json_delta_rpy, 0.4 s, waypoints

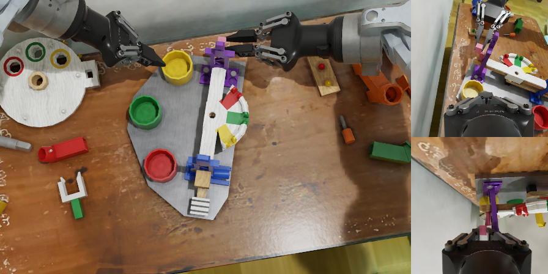R 643 -25 104, 12 93 -35, -99 15 5, 15. L 614 84 92, -9 -64 -76, -96 -15 24, 0. Camera 308 -7 864, 23 2 -97, 0 -100 -2

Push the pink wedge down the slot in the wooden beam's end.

{"right": {"position": {"x": -2.9, "y": -0.1, "z": -6.3}, "rotation": {"roll": -0.1, "pitch": -2.6, "yaw": 0.3}, "grip": 0.00}, "left": {"position": {"x": 0.1, "y": 0.0, "z": 0.1}}}
